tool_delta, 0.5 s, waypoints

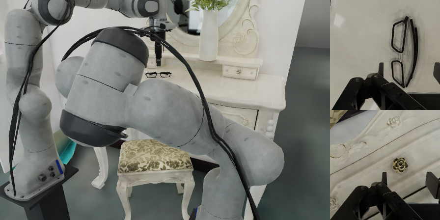R -196 400 1016, 8 53 85, -80 -47 36, 60. L -34 270 1186, 0 100 0, -6 0 100, 74. Camera 1098, 0 41 91, 100 0 0

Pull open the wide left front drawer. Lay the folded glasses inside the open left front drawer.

R500496551500500500499 L500501548500500500501
